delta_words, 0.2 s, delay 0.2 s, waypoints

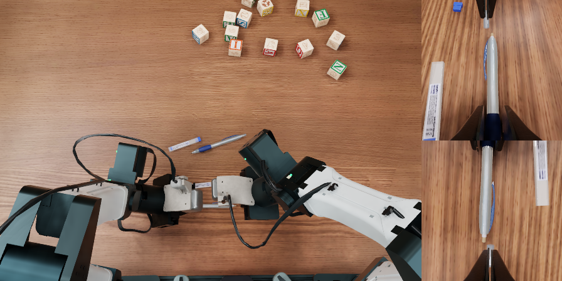R 69 865 154, -40 92 -1, -5 -1 100, 4. L -29 884 147, 79 61 -1, 1 -2 -100, 17. Camera 898, 0 95 32, 100 0 0

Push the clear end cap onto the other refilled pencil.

R right 3 down 5 near 5 tipnear 1 tipright 1 close 4 L right 0 tipaway 0 close 1
